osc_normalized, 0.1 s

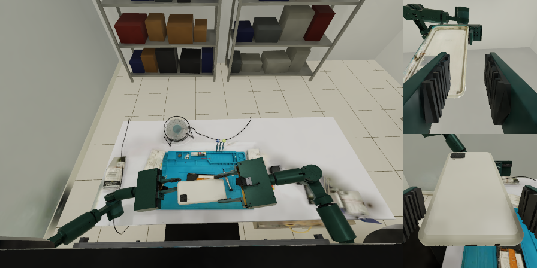R 223 -65 263, -8 96 -27, 100 8 1, 78. L 253 93 218, 7 -95 29, 100 7 2, 28. Base. Camera 61 -1 847, 56 0 -83, -1 -100 -1

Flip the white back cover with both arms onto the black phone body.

[0.000, 0.000, 0.000, 0.000, 0.000, 0.000, -0.79, 0.002, 0.039, -0.004, 0.001, 0.012, -0.004, 0.31, 0.000, 0.000, 0.000]
